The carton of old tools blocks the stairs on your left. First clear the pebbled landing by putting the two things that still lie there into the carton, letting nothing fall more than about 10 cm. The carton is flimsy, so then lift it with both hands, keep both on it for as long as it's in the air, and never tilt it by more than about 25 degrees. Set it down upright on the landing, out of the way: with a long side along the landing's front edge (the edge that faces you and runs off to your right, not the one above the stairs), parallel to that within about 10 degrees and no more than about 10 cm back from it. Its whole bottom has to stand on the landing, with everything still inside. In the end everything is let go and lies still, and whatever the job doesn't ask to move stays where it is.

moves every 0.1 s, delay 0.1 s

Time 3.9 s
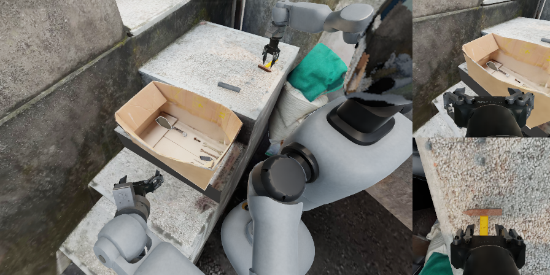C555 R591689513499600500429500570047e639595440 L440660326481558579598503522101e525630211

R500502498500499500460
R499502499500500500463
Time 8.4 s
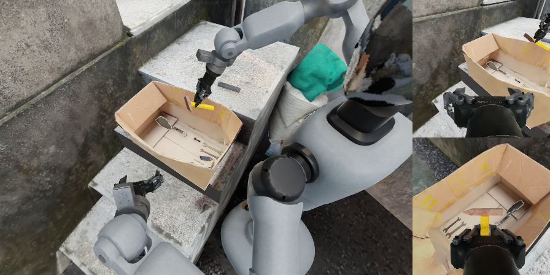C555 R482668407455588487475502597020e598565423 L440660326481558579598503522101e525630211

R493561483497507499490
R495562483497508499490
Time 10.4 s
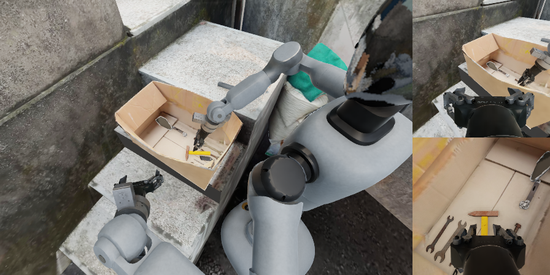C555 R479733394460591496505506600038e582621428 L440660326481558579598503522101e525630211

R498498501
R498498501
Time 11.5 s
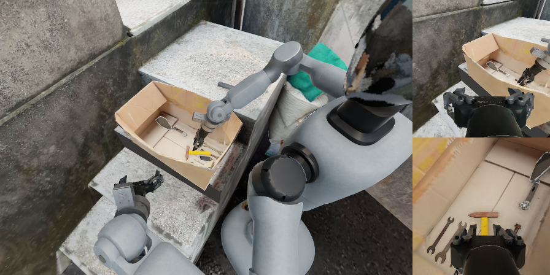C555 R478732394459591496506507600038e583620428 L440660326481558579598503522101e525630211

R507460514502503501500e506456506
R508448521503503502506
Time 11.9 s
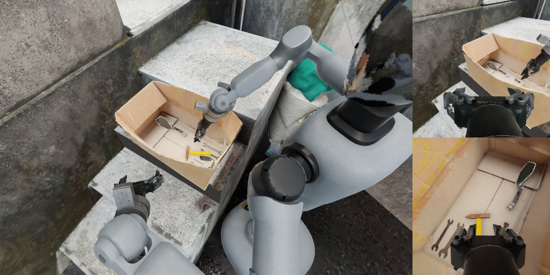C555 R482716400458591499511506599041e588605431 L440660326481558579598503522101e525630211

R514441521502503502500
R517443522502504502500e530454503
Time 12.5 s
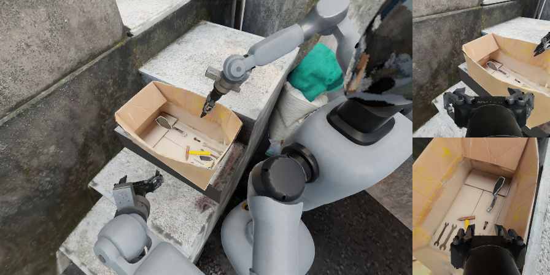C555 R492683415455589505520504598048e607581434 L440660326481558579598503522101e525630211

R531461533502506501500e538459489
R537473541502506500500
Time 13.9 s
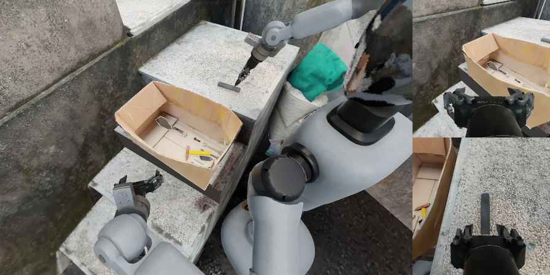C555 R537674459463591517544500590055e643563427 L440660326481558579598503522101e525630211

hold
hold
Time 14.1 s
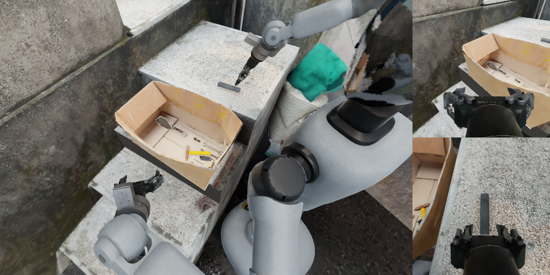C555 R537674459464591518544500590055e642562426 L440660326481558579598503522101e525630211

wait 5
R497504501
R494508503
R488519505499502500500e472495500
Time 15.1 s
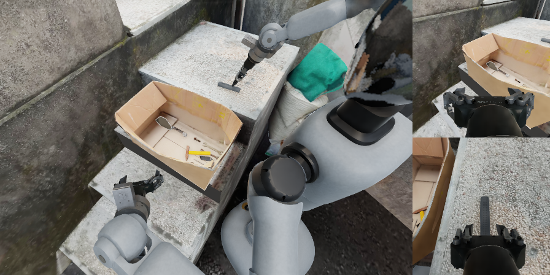C555 R533678461463591518545501589055e635562427 L440660326481558579598503522101e525630211

R491521507
R493516503
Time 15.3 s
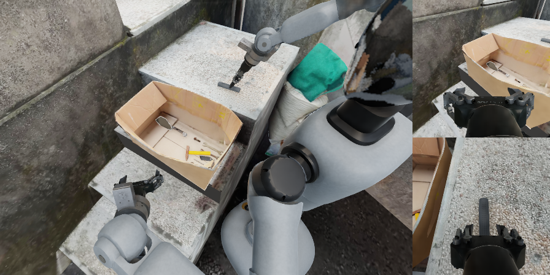C555 R531682463464591519546500589055e630562427 L440660326481558579598503522101e525630211

R493513503e479497497
R493511502e477494495
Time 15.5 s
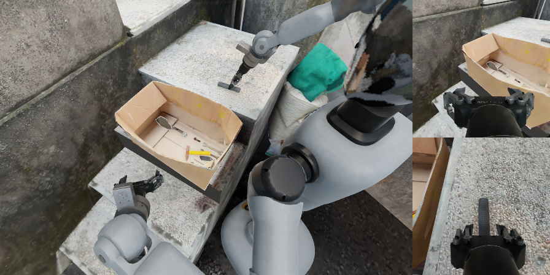C555 R529685463464591519546500589055e627563428 L440660326481558579598503522101e525630211

R496510504
R497507503500501500487
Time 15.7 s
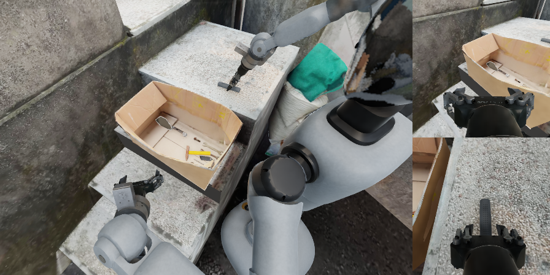C555 R528687464464591519546500589055e623562427 L440660326481558579598503522101e525630211

R498507500499500500487
R499505500499500500460e491498497
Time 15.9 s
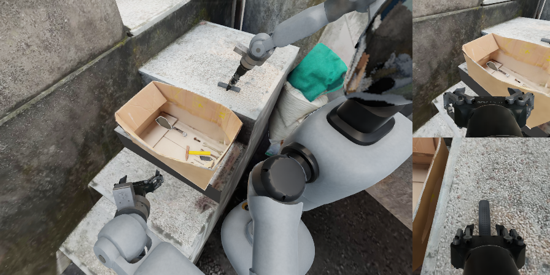C555 R527688464464591519546500589049e621563427 L440660326481558579598503522101e525630211

R500503501500500500460e491496496
R500500501500500499466
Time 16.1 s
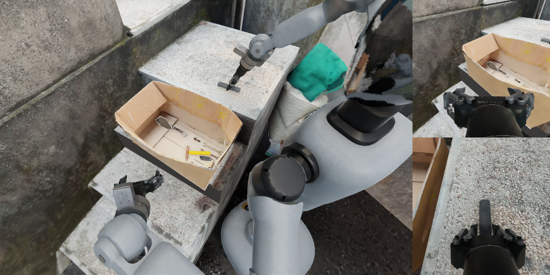C555 R527689464464591519546500589029e620562427 L440660326481558579598503522101e525630211

R500500500500500500477
R499500500500500500477
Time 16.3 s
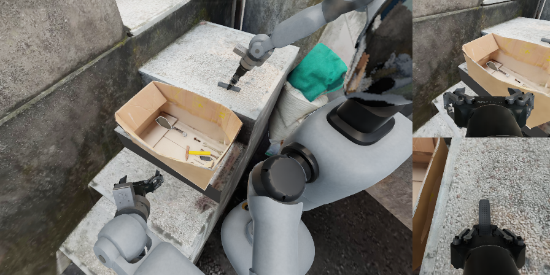C555 R527689465464591519546500589025e619562426 L440660326481558579598503522101e525630211

R500500499500500500477
hold
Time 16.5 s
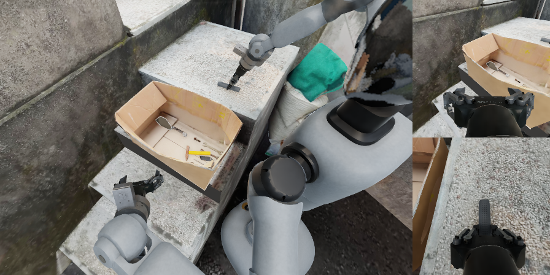C555 R527689465464591519546500589025e619562426 L440660326481558579598503522101e525630211

hold
R500497499
R500493499
R493484492
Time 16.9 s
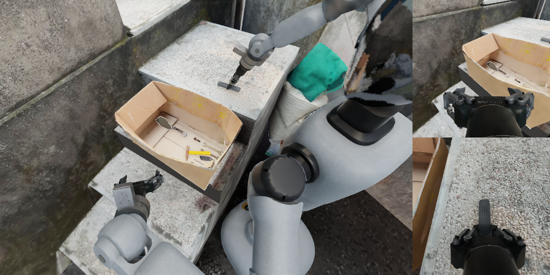C555 R527688465464591519546500589025e619561426 L440660326481558579598503522101e525630211

R485476486499501501490
R472469475
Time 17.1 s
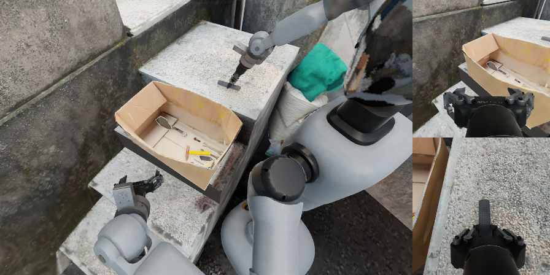C555 R526685463464592519547500588025e619559425 L440660326481558579598503522101e525630211

R465467468499501502490
R459469460
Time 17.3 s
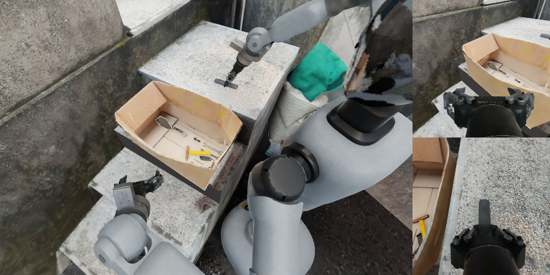C555 R520679459464591519549501587025e617556422 L440660326481558579598503522101e525630211

R458473458498500502490
R457480454e485505500
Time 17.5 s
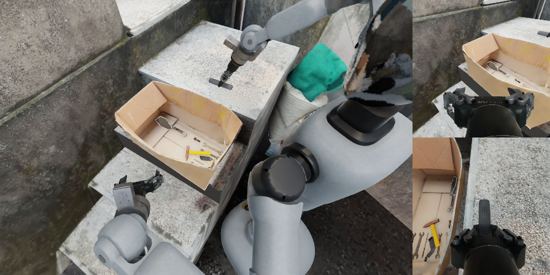C555 R512673450463591518549503587025e613554419 L440660326481558579598503522101e525630211

R457484455498500501490e485513507
R458501450495500501490
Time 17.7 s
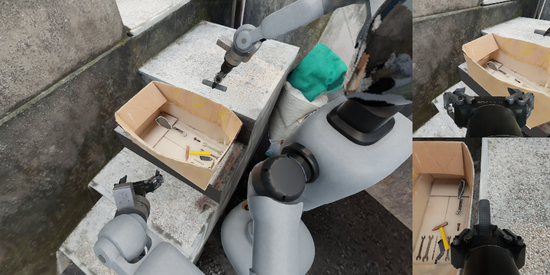C555 R504669442463591518550503587025e609554418 L440660326481558579598503522101e525630211

R462513452496500501490
R471530455497500499490e471532512
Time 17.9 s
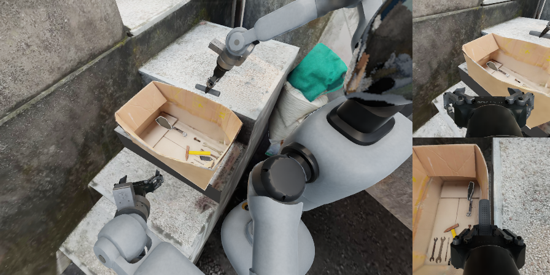C555 R496669433462591515550507586025e604557419 L440660326481558579598503522101e525630211

R477541457496500498490e473543518
R482551459495499499490
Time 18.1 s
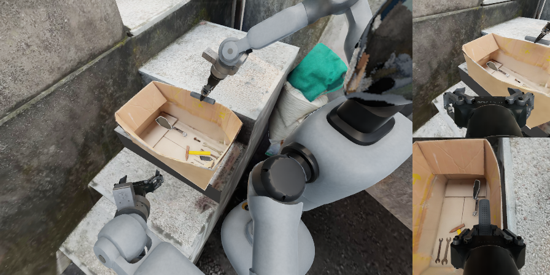C555 R490676425463592514550507586025e598563421 L440660326481558579598503522101e525630211

R487555463496499499490
R493559469496500498490e478554515
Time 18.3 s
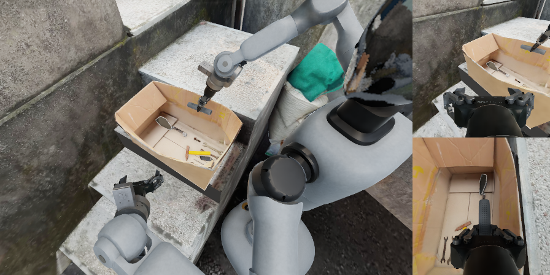C555 R487686417463592512550509586025e592571423 L440660326481558579598503522101e525630211

R496562473496500498490e484563518
R496563474495500499490
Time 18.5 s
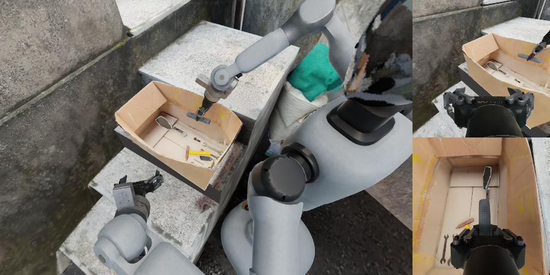C555 R486698412465593510550509586025e587581425 L440660326481558579598503522101e525630211

R498562478496499499490
R500558482497499498490e492561506
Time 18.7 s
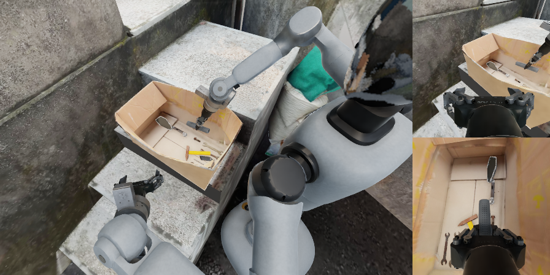C555 R485710407465593508549512586025e584592427 L440660326481558579598503522101e525630211

R501556486498500498490e498567506
R499544487497501498490
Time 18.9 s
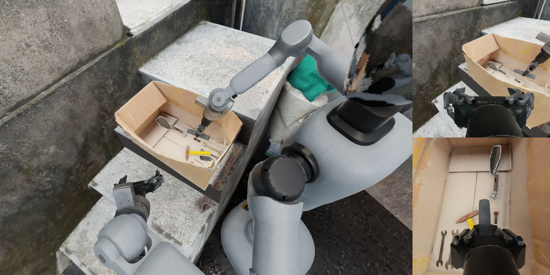C555 R485722404466594507548511587025e583604428 L440660326481558579598503522101e525630211

R500535492498501498490
R498520496
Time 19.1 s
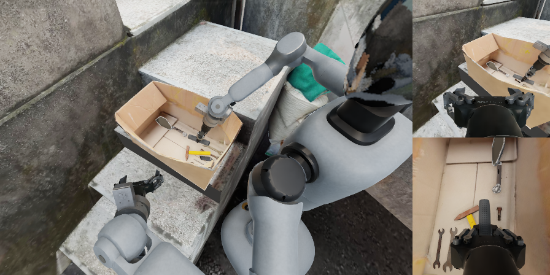C555 R485730403467594506549511587025e582613428 L440660326481558579598503522101e525630211

R500514495
R499506497499500500520
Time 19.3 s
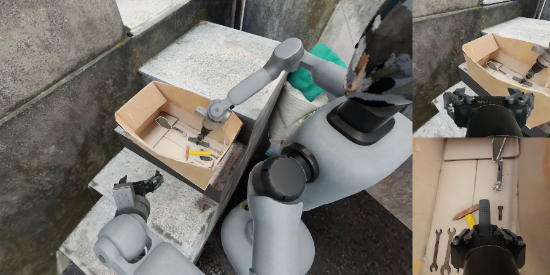C555 R485734402468595506549511586025e582618428 L440660326481558579598503522101e525630211

R499503498499500500520
R499501498499500500517
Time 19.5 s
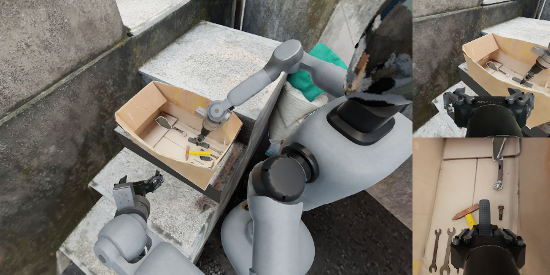C555 R485735402468595506549512586032e582619428 L440660326481558579598503522101e525630211

R500501498499500500506
R500501497
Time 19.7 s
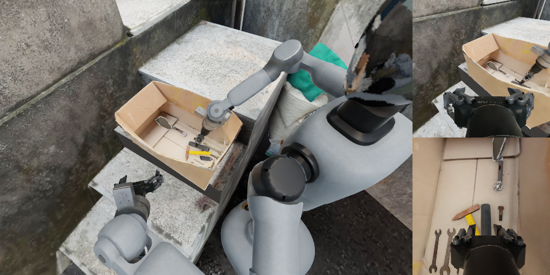C555 R484735402468595505549512586043e582619428 L440660326481558579598503522101e525630211

R500501498
R500501498
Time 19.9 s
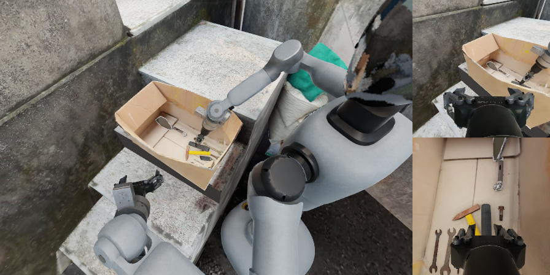C555 R484735402468595505549512586043e582619428 L440660326481558579598503522101e525630211

R500501498
R500501498
R500501498
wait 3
L499501503500499500493
L497502507500497501493
R500495502 L495503517500495501488e494489498
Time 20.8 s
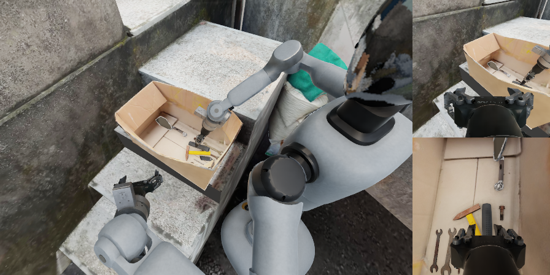C555 R484735401468595505549512586043e582619428 L439661326479558579597503524098e525630211

R499489504501501501500 L494504524500493501492e489486498
R498474511502502502500 L494509528499491502488
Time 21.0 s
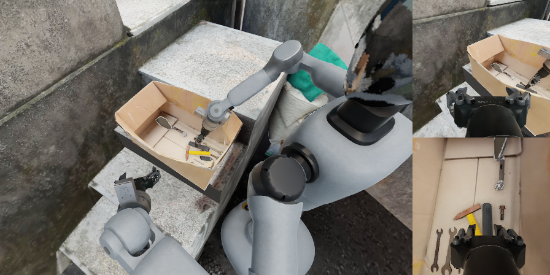C555 R484734401468595505549512586043e583619428 L437661330474557578596504529091e523629211

R497462514502503503500 L494510531499489502491
R495450519502504505500 L496507535500490502487e475501506
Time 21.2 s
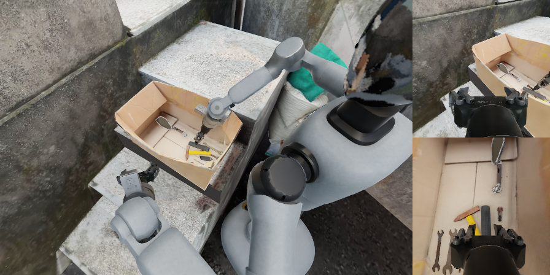C555 R484729403467594506550512586043e584616429 L434663335466557575593506537085e520629211

R495446520502504506500e522479513 L496506534500490502491e470493506
R495444522503504507500e525483513 L496509530499489502488
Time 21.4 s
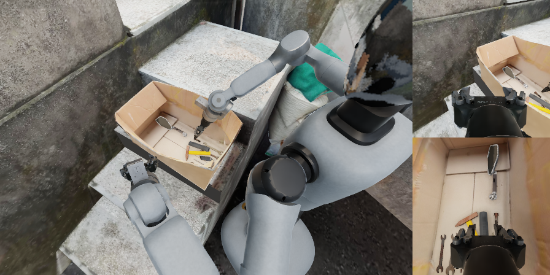C555 R483719407464593508553513584043e587611431 L432664341459556572589507546077e514630213

R495444520503504508500 L498507530499489502492
R494445523503504509505 L500505530499489502488e457492516
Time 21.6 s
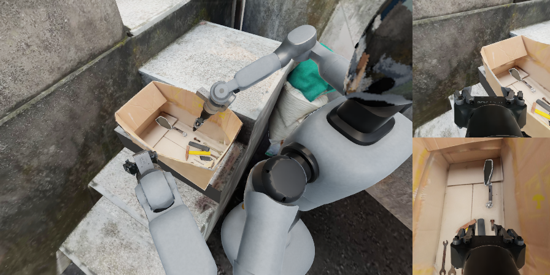C555 R482708412460591511554514583043e592608434 L430666347451556567584509554070e507630215

R494446526504504510505 L500505529499489502491e450481519
R495450532505504513500e532491511 L503508527498489502487
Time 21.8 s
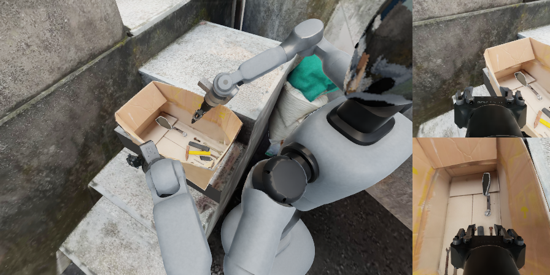C555 R481697416454588515556516581046e597604435 L429666353444555562578510562064e498629219

R496453535505503515500e536496511 L504509525498488502491
R498460538504503517500 L511510521498488502488
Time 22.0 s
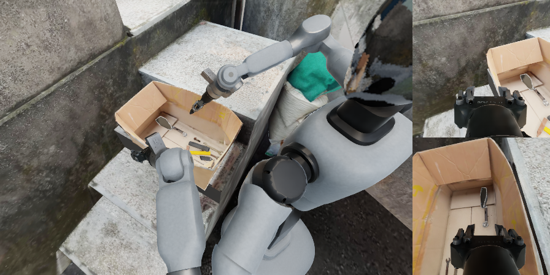C555 R479685425444580520556519581048e605602438 L429669359436555553570513571054e484624228

R497463541506503519500 L516513517498488501492e443468550
R499471538506503518500 L524516510498490501495e451467552
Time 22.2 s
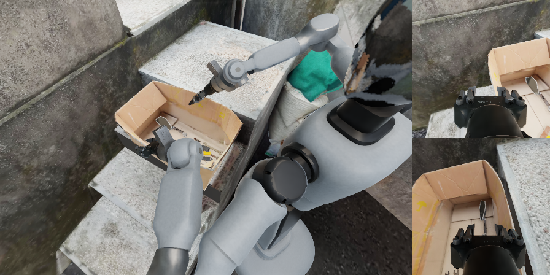C555 R478679432436573523555522580048e611602440 L430670361431555548564514576049e475620235

R500479533505502516500 L527519504497491501500
R502492522503501510500 L524518499498494499500
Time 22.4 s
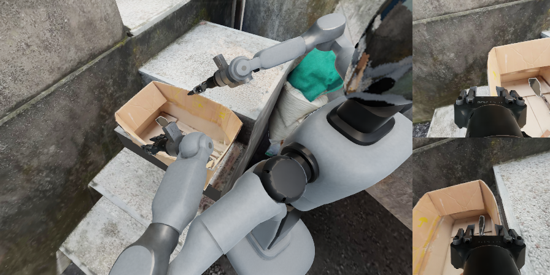C555 R477672440427563528553526581048e617603441 L434673363427554541557515581047e466614245

R503497515501501506500 L518512499499497500500
R502499506 L509507497
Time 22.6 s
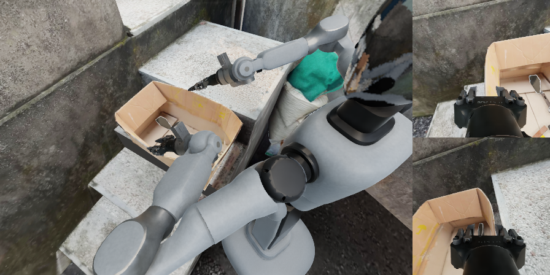C555 R477670444423557529552528581048e621604441 L439676363426555538554516583047e461611253

R503501503e501495500 L505503500
Re498494499
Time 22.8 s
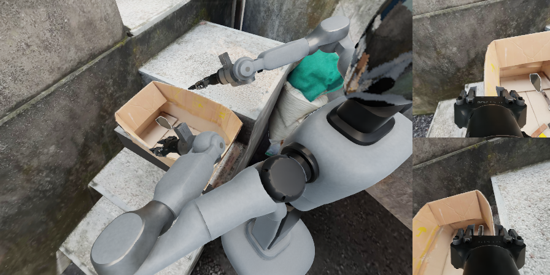C555 R477670445423556530552529581048e622605441 L440677362425555537553516583047e459610255

hold
R499499498
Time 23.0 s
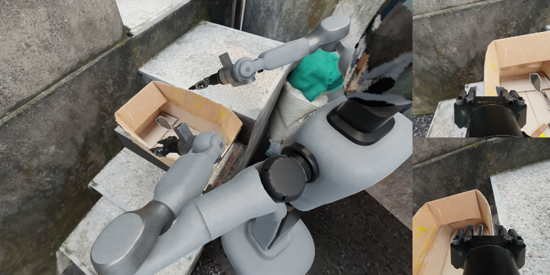C555 R478671445423556530552529580048e622604441 L440677362425555537553516583047e459610255

R499499498
hold
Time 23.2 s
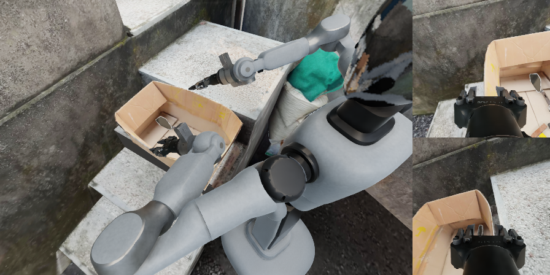C555 R478670445423556530552529581048e622604441 L440677362425555537553516583047e459610255

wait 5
R499504501 L500504500
R498508503 L500507500
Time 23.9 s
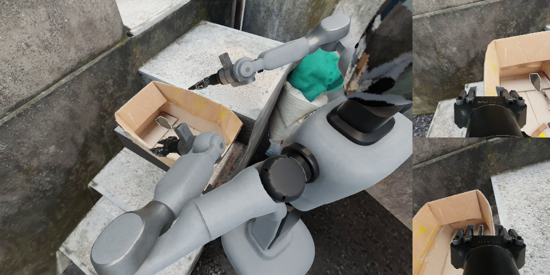C555 R477670445423556530552529581048e621604441 L440677362425555537553516583047e459610255

R496518507 L501514501
R494527510 L501520502
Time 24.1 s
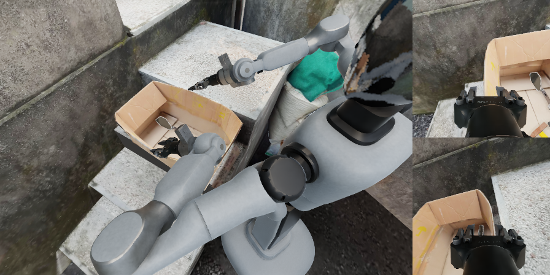C555 R477672445422555529551529581048e621604441 L441679362425555537553516583047e459610256

R495532507e487507499 L502523501
R496531503e486505498 L501522500
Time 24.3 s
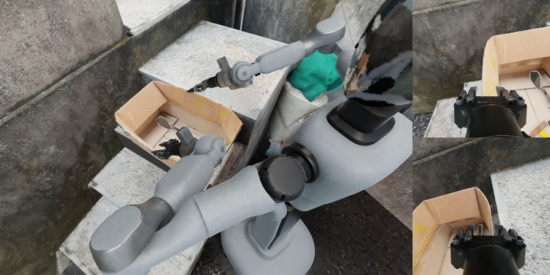C555 R475677447422555529551529581048e619606441 L441683362425555537553516583047e457609259

R497525500 L500517500
R498519499 L499514500
